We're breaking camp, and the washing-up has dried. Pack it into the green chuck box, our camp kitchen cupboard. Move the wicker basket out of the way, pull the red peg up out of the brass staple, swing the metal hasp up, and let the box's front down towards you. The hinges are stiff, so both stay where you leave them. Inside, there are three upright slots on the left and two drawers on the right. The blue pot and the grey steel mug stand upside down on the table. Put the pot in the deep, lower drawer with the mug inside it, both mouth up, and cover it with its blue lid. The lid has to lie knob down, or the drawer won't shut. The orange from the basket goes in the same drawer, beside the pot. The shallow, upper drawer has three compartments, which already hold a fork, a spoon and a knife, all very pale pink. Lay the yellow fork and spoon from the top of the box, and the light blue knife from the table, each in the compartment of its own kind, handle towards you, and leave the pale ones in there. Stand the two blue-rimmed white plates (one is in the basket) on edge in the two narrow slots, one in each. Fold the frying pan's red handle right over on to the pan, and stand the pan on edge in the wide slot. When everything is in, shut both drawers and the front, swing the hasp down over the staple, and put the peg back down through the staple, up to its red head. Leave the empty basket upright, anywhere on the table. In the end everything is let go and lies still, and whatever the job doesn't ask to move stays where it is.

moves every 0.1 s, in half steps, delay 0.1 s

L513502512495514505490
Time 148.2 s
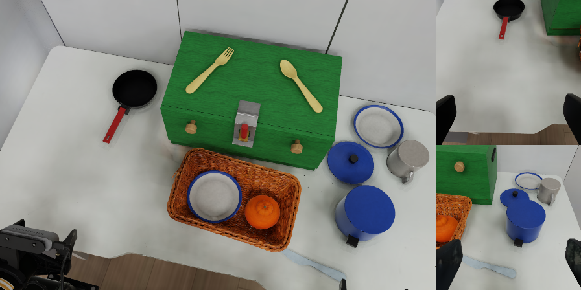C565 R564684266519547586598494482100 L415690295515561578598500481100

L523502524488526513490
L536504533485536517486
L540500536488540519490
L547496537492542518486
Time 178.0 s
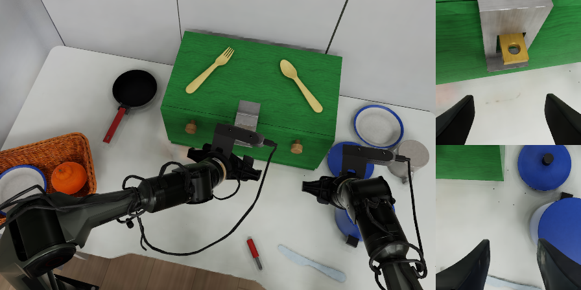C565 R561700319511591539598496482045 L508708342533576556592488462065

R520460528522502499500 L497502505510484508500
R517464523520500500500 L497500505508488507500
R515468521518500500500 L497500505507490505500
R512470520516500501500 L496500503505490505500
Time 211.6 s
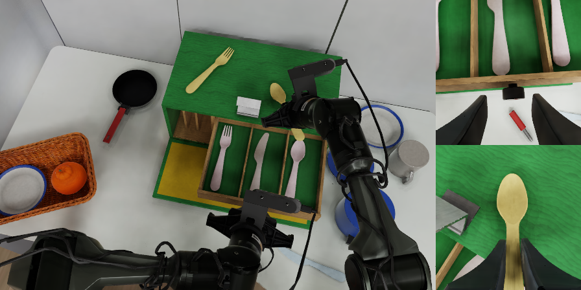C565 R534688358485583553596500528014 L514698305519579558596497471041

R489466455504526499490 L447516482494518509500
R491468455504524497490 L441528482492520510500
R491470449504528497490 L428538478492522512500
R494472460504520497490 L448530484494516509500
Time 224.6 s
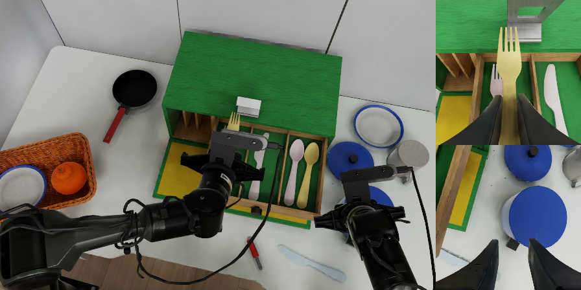C565 R567703304521590538596474508028 L504688337520561577597497477013

R502556463487474505500 L508502500506498501490
R503554467487470507500 L504500501
R507556466486468509500 L504502499
R507558456484462512506 L506502499
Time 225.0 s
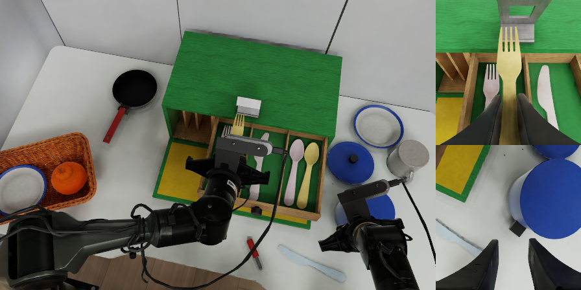C565 R569713296514594531594478526028 L506688337519558579598497478013

R501560449484460513506 L506504499
R489558447489458515500 L504502499
R480556451491458516500
R481536469496472511500
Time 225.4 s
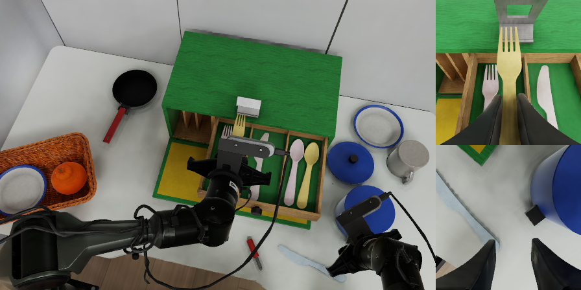C565 R570723287501597523587488549034 L506689337519558580598498478013

R475530479498474511500
R472528485501476512500
R470530486501476512500
R478522490500482510500
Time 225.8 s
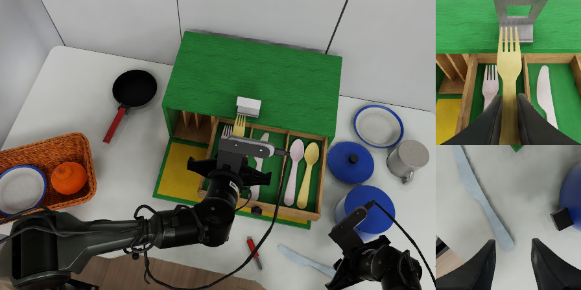C565 R566728282492598520578494563034 L506689337519558580598498478013

R478518494502486508500
R481514498502488508500
R479514498502490508500
R481514498500490508500
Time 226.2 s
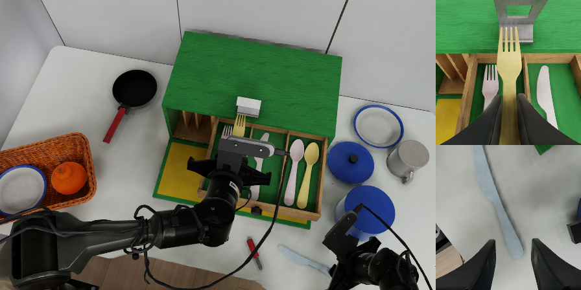C565 R563731281486597519571496570034 L506689337519558580598498478013

R482512500499490506500
R481512498499490506500
R481512498501490506500
R484510499501494506500
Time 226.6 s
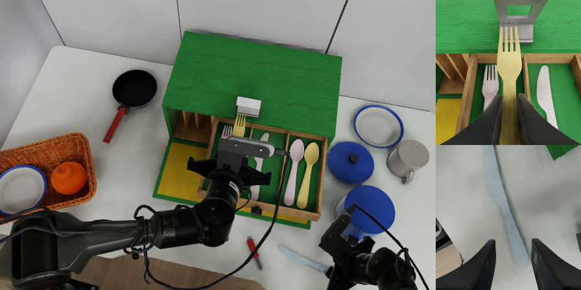C565 R562733280483597517567498574034 L506689337519558580598498478013

R488506501
R492502502
R494500501
R494500501
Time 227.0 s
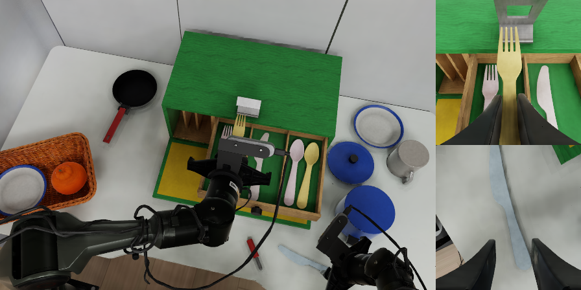C565 R561734280482597517565499576034 L506689337519558580598498478013

R494500501
R496500499
hold
hold
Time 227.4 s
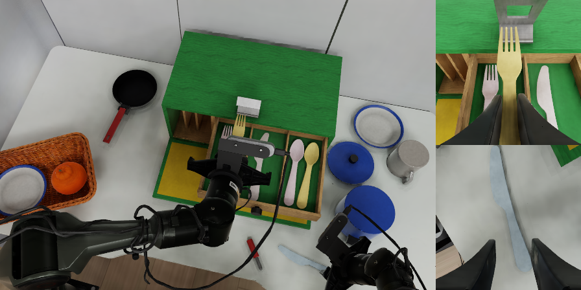C565 R560734280481597518565499576034 L506689337519558580598498478013

hold
hold
L502508500506500499490
L504516501512500498490
L502528500511500496490
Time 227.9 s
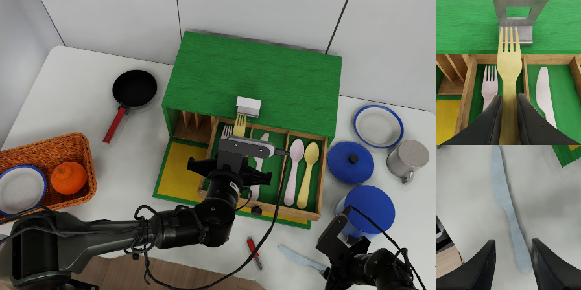C565 R560734280481597518565499576034 L507689337519556581598497479014

L500538498509502496490
L499538494505504497490
L502536489501504496490
L504534489495504497490
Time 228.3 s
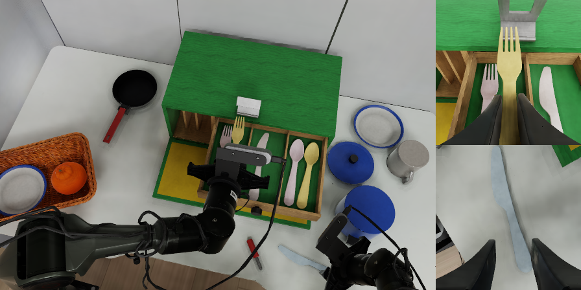C565 R560734280481597518565499576034 L506693337520551584598496479014

L502536489489504498490
L501538494482504502490
L499540496478504503490
L496534499482502504490
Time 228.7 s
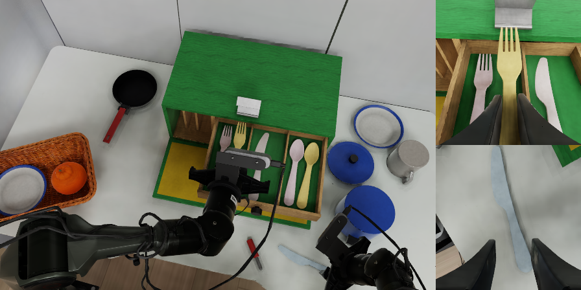C565 R560734280480597518565499576034 L507697335522554581597493478014

L496528503482502504490
L499524504482502504490
L501524504480502504490
L501524504480502502490
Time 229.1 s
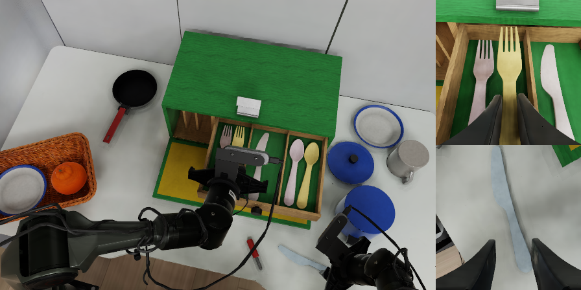C565 R560734280480597518565499576034 L507701336521561576597493478014

L501526504480502502490
L502524502480502502490
L502518502486502501490
L502512500490502500490
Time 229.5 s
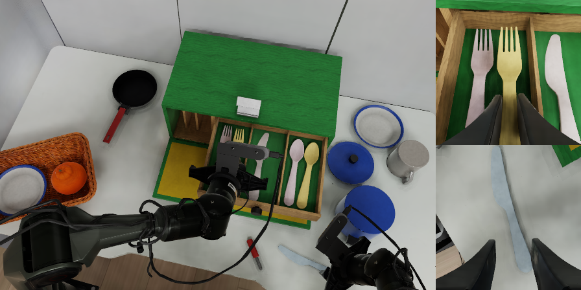C565 R560734280480597518565499576034 L506704336520568570597493479014

L500506502
L500504502
L500504502
L502504502
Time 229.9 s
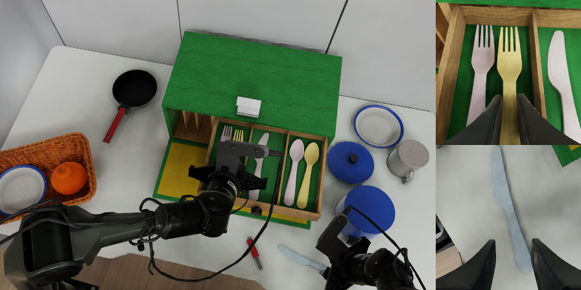C565 R560734280480597518565499576034 L506704336520570569598493479014

hold
hold
hold
hold
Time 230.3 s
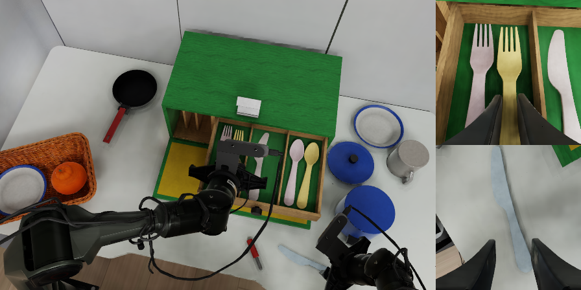C565 R560734280480597518565499576034 L506705336520571568597493479014

hold
R498506502
R498512502
R498516502
R498518502
R499520504
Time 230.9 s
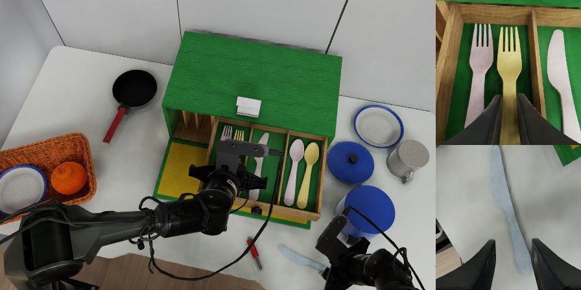C565 R560735280481596518565499576034 L506705336520571568597492479014

R499518504
R497518505
R496518503
R498518502
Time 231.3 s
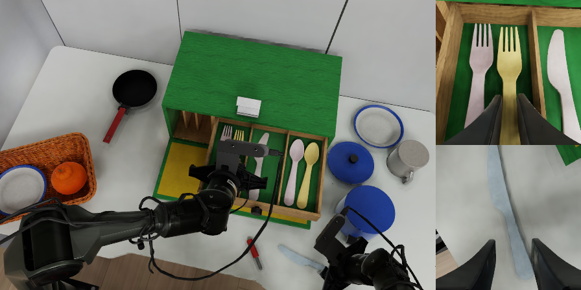C565 R560738281481596518565499576034 L506705336520571568597492479014

R498518502
R496518503
R496518501
R496518501
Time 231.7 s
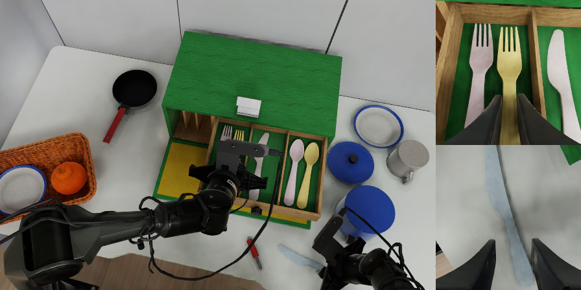C565 R559740281480596518565499576034 L506705336520571568597492479014

R496520501
R498518500
R498518502
R496520503
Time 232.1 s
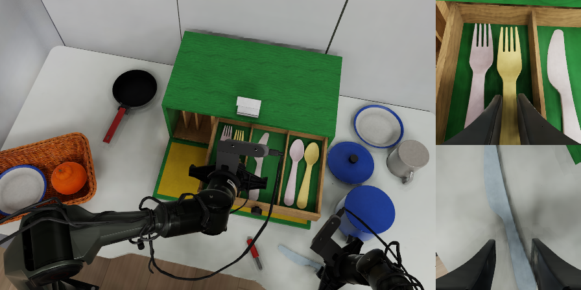C565 R559743282480596518565499576034 L506705336520571568597492479014

R496518501
R498518500
R498520500
R498516498
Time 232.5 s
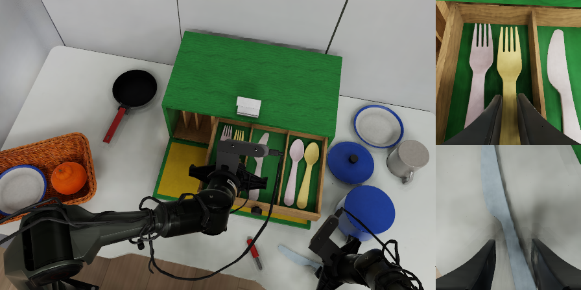C565 R558745282480596518566499576034 L506705336520571568597492479013

R498514498
R498512498
R497512496
R498512498
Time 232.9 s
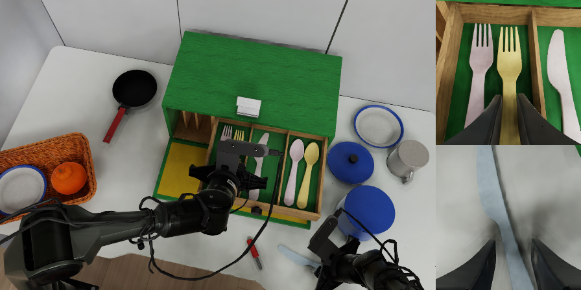C565 R559747283481596519566498575034 L506705336520571568597492479013

R500514498
R500514498
R499510496
R500500500500500500500
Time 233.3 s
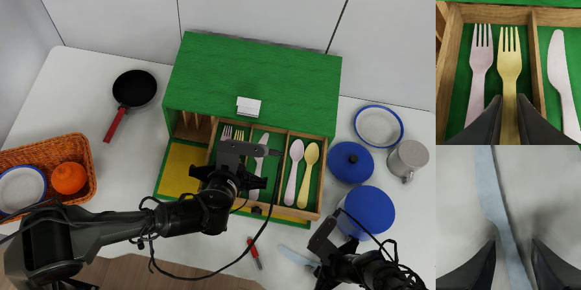C565 R558748283480596519565498576034 L506705336520571568597492479013

R500500500
hold
hold
hold
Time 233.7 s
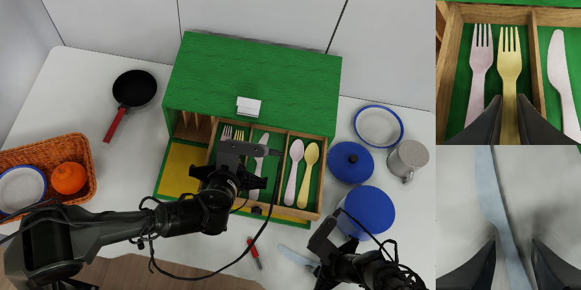C565 R558748283480596519566498575034 L506705336520571568597492479013

R502500502
R502500502500500498473
R502500502502498500473
R502500502502498500486
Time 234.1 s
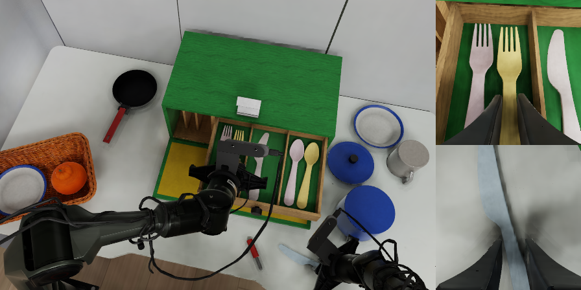C565 R558748283480596519566499575018 L506705336520571568597492479013

R500500502502500500494
R500500500500502500494
R500500500500502500493
hold
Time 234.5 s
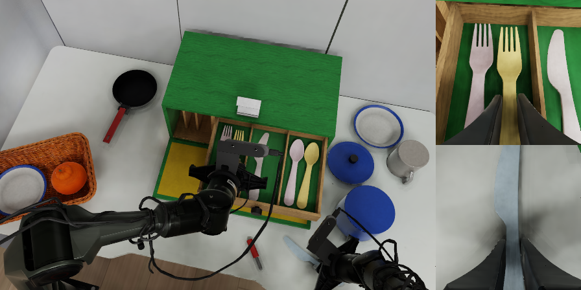C565 R558748283481596519565497576014 L506705336520571568597492479013

hold
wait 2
R498472498498502502490 L500500500500500500514
R498446498499504504490 L500500500500500500508
R500424490495514505490
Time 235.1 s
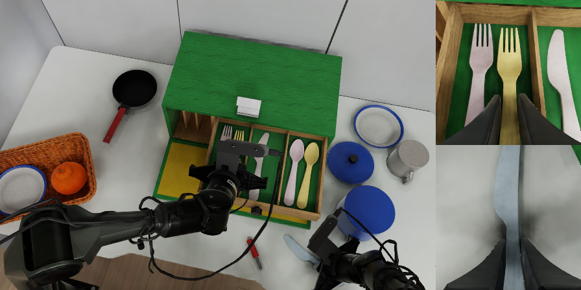C565 R558746283481596520566497575014 L506705336520571568597492479019

R506416482491520504490
R515418476482532504490 L498478498
R521422475478540503490 L497456496
R517428482478544501490 L487440499502498502500
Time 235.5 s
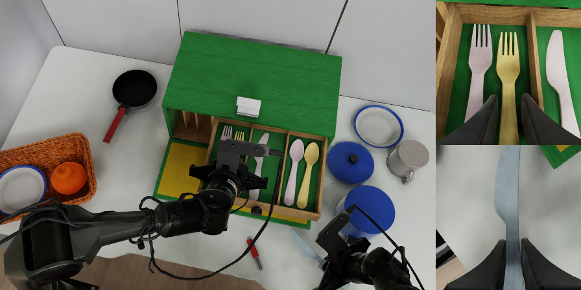C565 R559733282480596518575503566014 L507704336521571567597492478022

R508432488477544499490 L476430503
R486438491480540500490 L450442513501492506509
R463442491484536503490 L431454521500490510509
R463456491488528502490 L431470521500490510505
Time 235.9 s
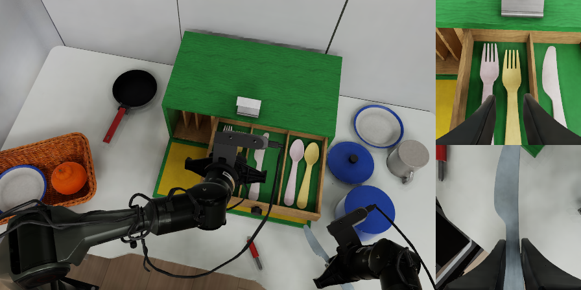C565 R558723280483598511589510544014 L504695337520571568598493479027

R452458486493522504490 L423478524500488510510
R443458481497516505490 L415488522499488513510
R434454477499516506490 L405492522497486515506
R456466485501510504490 L430496515498490511500
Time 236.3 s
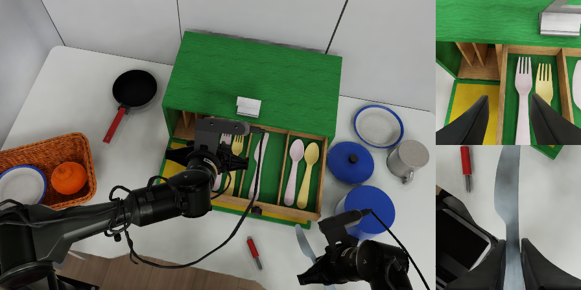C565 R549716278481598510593515532014 L493690342512571569599498485038

R458462484503510504490 L427498511496490511510
R454454483505508505490 L420502511495490513510
R443444479508510507490 L406502511495490515505
R462460485505508505490 L428502507496492511500
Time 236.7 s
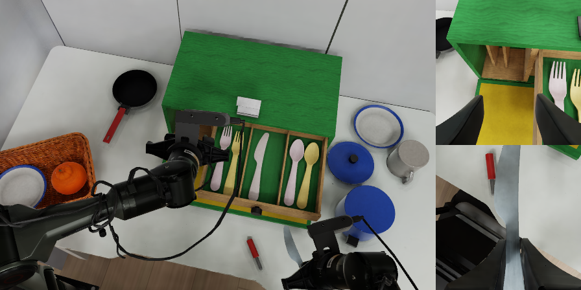C565 R540711275478597512594518527014 L482689345505573568599502490048

R469452496507512503490 L429512503492494510510
R469440507511512504490 L423520502488496511510
R462428512515516505490 L415526502484496512506
R467424527515518503490 L422538500480500510511
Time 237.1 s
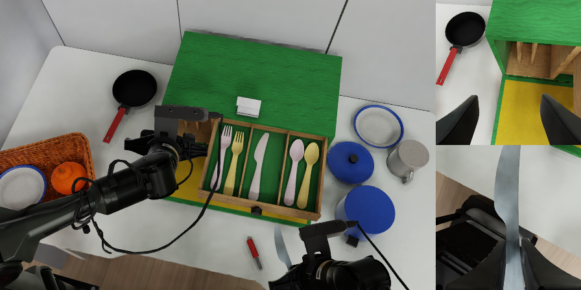C565 R532703274475595516595521522014 L469691346498576565600508494057

R472426543515522501490 L438548497478506505510
R476426552516524499490 L448556497476510501505
R485452538510516498490 L466540495484508499500
R492462549509518494490 L475540497485512497510
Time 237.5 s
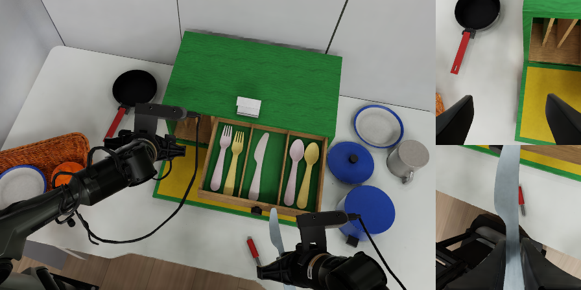C565 R527691279475593527597522513014 L458698347496583556599511492066

R493466563509518492490 L477546499485514495510
R490458580512522491490 L474556503480518494506
R494468560511518492490 L482544500485514495500
R497476564511518492490 L476538501489514496510
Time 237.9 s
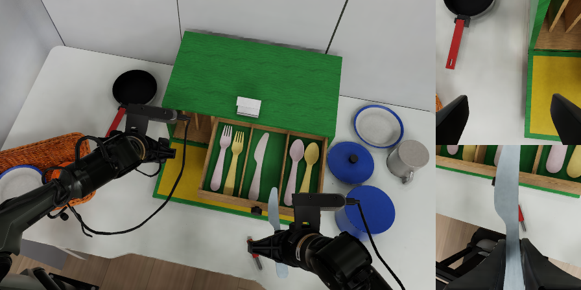C565 R524687289481593533598519503014 L454705348501588548599507485076

R499484574510518488490 L466540503489514496510
R499484590509520486490 L457544507489514498505
R501486571510516490490 L468532503491512498500
R505492573510516490490 L461526500494510499500
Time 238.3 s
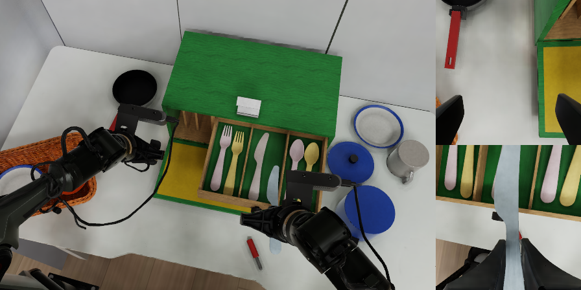C565 R523685301491592537599513493014 L447711350505591542597505477085

R509498580510516488490 L449526499492510502500
R508502594511518485490 L434526499493512504500
R510500576510514488490 L451516498495510503500
R514504575510514488490 L450510494496510503514
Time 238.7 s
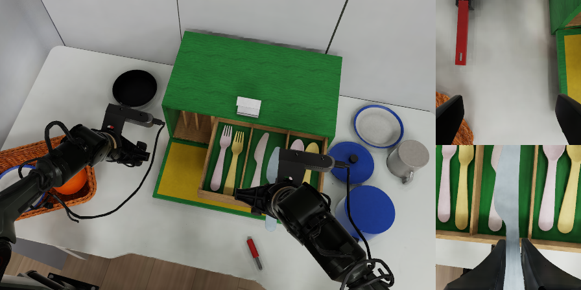C565 R523687311499592539599507486014 L439715350506592538596505472085

R517508580510516488490 L443508492496508503514
R517512592511518485490 L430508488495510503508
R515508572510514488490 L449506490496508501500
R511498545509508492490 L446504485494508501500
